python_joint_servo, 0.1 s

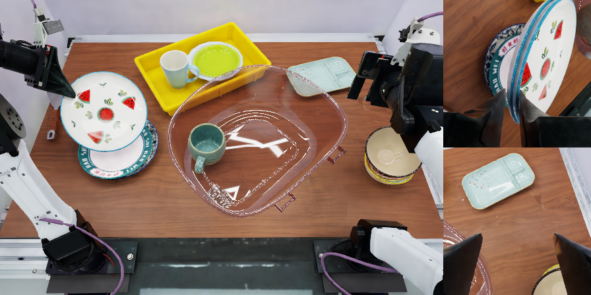R joints -4 57 46 -13 6 5, 335 -344 218, 89 -17 -42, -21 -98 -3, 87. L joints 26 116 112 -89 43 56, 361 380 178, 26 -63 -73, -53 -73 44, 14. Camera -122 4 722, 51 1 -86, 0 -100 -1
right.servo_j([-0.074, 1.000, 0.799, -0.228, 0.105, 0.086])
right.gripper.move(0.087)
left.servo_j([0.455, 2.027, 1.951, -1.549, 0.754, 0.969])
left.gripper.move(0.014)

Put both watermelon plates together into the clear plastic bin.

left.servo_j([0.395, 1.834, 2.058, -1.542, 0.818, 0.686])
left.gripper.move(0.000)
